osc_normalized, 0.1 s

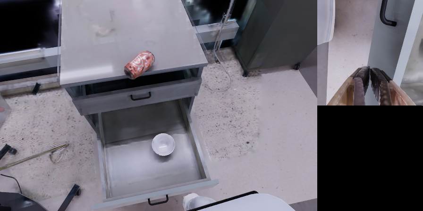R 213 -156 -364, 29 3 -96, 95 11 29, 0. Camera 157 -10 672, 47 -13 -87, -26 -97 0

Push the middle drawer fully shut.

[0.022, 0.001, -0.029, 0.000, 0.000, 0.000, 1.00]
